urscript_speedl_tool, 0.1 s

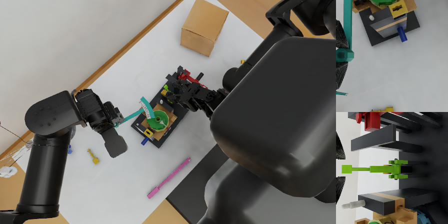R 11 850 262, -53 73 43, -62 1 -78, 26. L -187 811 122, 0 100 0, -86 0 -50, 20. Camera 1049, 0 98 20, 100 0 0

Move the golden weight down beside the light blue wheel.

speedl(in_tool([0.013, 0.014, 0.064, -0.12, 0.07, 0.00]), a=5) # right
rq_move(185) # right
speedl(in_tool([0.000, 0.000, 0.000, 0.00, 0.00, 0.00]), a=5) # left
rq_move(253) # left
